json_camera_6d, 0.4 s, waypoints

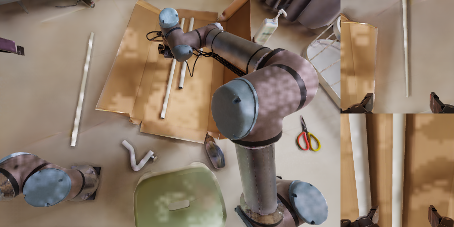R 14 -331 872, 7 11 99, -98 -15 8, 80. L -466 -179 425, 2 -17 99, -100 -3 2, 88. Camera 756, -2 -35 -94
{"right": {"position": [0.014, -0.331, 0.872], "rotation": [-0.158, 0.983, -0.096, -0.985, -0.150, 0.085], "gripper": 0.080}, "left": {"position": [-0.466, -0.179, 0.425], "rotation": [-0.027, 0.985, 0.170, -0.999, -0.030, 0.019], "gripper": 0.088}}

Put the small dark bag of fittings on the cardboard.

{"right": {"position": [0.014, -0.334, 0.868], "rotation": [-0.168, 0.981, -0.092, -0.983, -0.161, 0.083], "gripper": 0.080}, "left": {"position": [-0.466, -0.179, 0.425], "rotation": [-0.027, 0.985, 0.170, -0.999, -0.030, 0.019], "gripper": 0.088}}
